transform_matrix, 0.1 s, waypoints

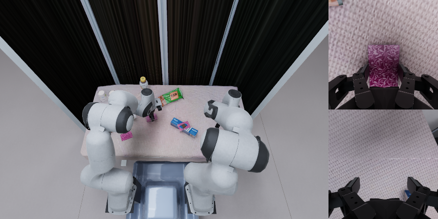R 397 -401 150, -1 0 -100, -85 53 1, 85. L 507 83 28, 0 0 -100, -94 -33 0, 52. Camera -160 -48 1256, 51 2 -86, 1 -100 -2
right matrix: -0.530 -0.848 -0.014 0.397 -0.848 0.530 0.003 -0.401 0.005 0.014 -1.000 0.150; gripper: 0.085
left matrix: 0.330 -0.944 0.000 0.507 -0.944 -0.330 0.001 0.083 0.000 -0.001 -1.000 0.028; gripper: 0.052

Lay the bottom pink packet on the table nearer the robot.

right matrix: -0.531 -0.847 -0.015 0.397 -0.847 0.531 0.002 -0.401 0.006 0.014 -1.000 0.150
left matrix: 0.329 -0.944 -0.002 0.431 -0.944 -0.329 0.003 0.072 -0.004 0.000 -1.000 0.052; gripper: 0.035
